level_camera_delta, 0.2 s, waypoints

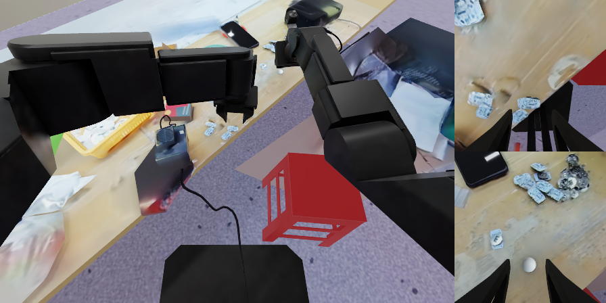R 181 435 589, -10 79 61, 99 0 15, 40. L 19 437 352, 0 100 -1, 100 0 -9, 44. Base. Camera 479, 0 87 49, 100 0 0

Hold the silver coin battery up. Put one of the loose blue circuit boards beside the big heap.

R500500501500500499499 L500503499500500499501 B500500500
